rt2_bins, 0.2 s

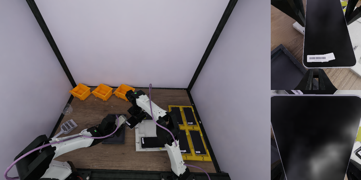R 349 -58 103, -1 -1 -100, -71 -71 1, 76. L 291 28 109, 56 -57 -59, -72 -70 -1, 7. Camera -83 -48 859, 69 0 -73, 2 -100 1

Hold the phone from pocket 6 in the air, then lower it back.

0 127 127 128 128 128 129 153 130 126 128 128 128 128 248
